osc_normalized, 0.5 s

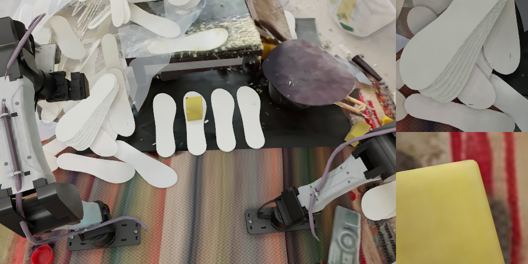R 136 -626 41, 43 -4 -90, -7 -100 1, 82. L 276 296 312, 46 -1 -89, 3 -100 2, 93. Camera -202 -1 893, 50 -4 -86, -9 -100 -1

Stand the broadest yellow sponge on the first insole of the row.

[-0.001, 0.004, -0.001, 0.003, 0.001, 0.003, -0.76, 0.000, 0.000, 0.000, 0.000, 0.000, 0.000, -1.00]
